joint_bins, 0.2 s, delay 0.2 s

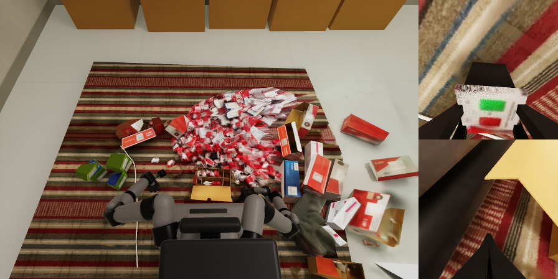R joints 8 50 -20 -77 5 -48 -83, 230 -177 62, -33 82 -48, 93 37 -1, 0. L joints -14 61 -43 -97 8 50 -35, 327 348 44, -3 0 -100, -76 -65 2, 44. Camera -92 9 1460, 47 -1 -88, -1 -100 1

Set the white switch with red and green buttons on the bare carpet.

128 128 128 128 128 128 128 0 128 129 128 128 129 126 127 213
